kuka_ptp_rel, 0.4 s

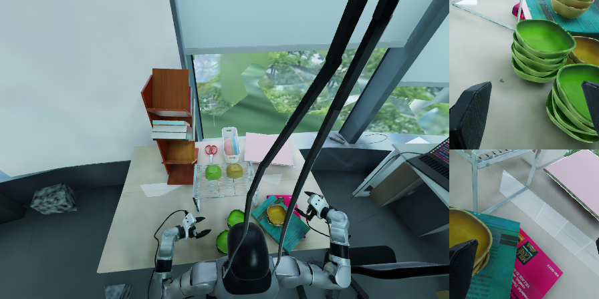R joints 11 -72 -45 -2 42 23 66, 272 -295 218, 75 53 -41, 65 -71 28, 84. L joints 7 56 25 -25 -50 36 -64, 221 143 137, 36 -89 -29, -89 -42 19, 64. Camera -115 66 1021, 67 -3 -74, -6 -100 -1

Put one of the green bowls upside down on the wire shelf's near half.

R: PTP_REL {A1 -4.86, A2 -4.59, A3 -0.85, A4 -11.25, A5 7.90, A6 10.38, A7 -11.22}
L: PTP_REL {A1 2.63, A2 3.74, A3 5.73, A4 -5.68, A5 -6.03, A6 7.94, A7 2.61}
L: GRIP(63.1)
